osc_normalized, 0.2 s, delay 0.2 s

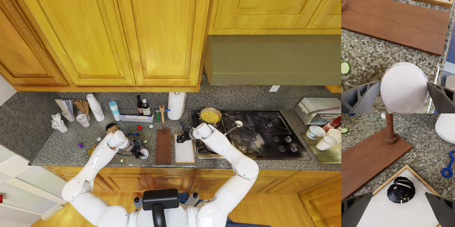R 578 -160 102, 44 42 -80, 70 -72 1, 73. L 467 152 82, 11 -46 -88, -97 -23 0, 59. Camera -87 -37 1111, 67 -4 -74, -6 -100 -1

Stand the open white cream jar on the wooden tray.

[-0.171, 0.196, 0.015, 0.080, -0.189, 0.250, -0.99, 0.037, -0.235, 0.043, -0.019, -0.098, -0.293, 0.54]
